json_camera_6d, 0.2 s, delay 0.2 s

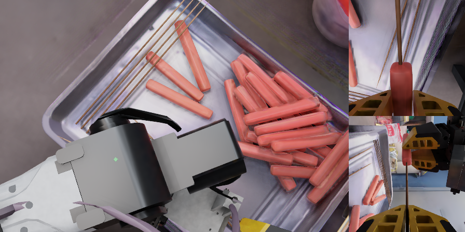R 94 145 602, -76 -62 18, 0 -27 -96, 1. L -21 90 614, 7 16 99, -42 90 -11, 17. Camera 1001, 0 -26 -97
{"right": {"position": [0.094, 0.145, 0.602], "rotation": [-0.647, 0.735, -0.203, -0.003, -0.269, -0.963], "gripper": 0.001}, "left": {"position": [-0.021, 0.090, 0.614], "rotation": [0.903, 0.409, -0.129, -0.423, 0.899, -0.114], "gripper": 0.017}}

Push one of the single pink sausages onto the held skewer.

{"right": {"position": [0.094, 0.145, 0.602], "rotation": [-0.647, 0.735, -0.203, -0.003, -0.269, -0.963], "gripper": 0.000}, "left": {"position": [-0.020, 0.090, 0.614], "rotation": [0.903, 0.409, -0.132, -0.423, 0.899, -0.116], "gripper": 0.016}}
